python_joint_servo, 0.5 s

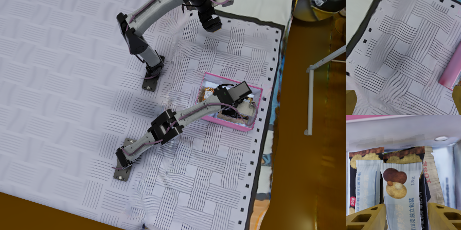R joints 44 138 125 -51 15 44, 440 132 87, 48 9 -87, -3 -99 -12, 42. L joints 44 76 99 -82 7 11, 218 407 321, 44 26 -86, 51 -86 0, 94. Camera 215 -168 1097, -5 19 -98, 96 27 0
right.servo_j([0.762, 2.413, 2.175, -0.897, 0.264, 0.764])
right.gripper.move(0.042)
left.servo_j([0.760, 1.332, 1.724, -1.435, 0.118, 0.185])
left.gripper.move(0.094)

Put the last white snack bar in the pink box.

right.servo_j([0.742, 1.765, 1.496, -0.806, 0.117, 0.353])
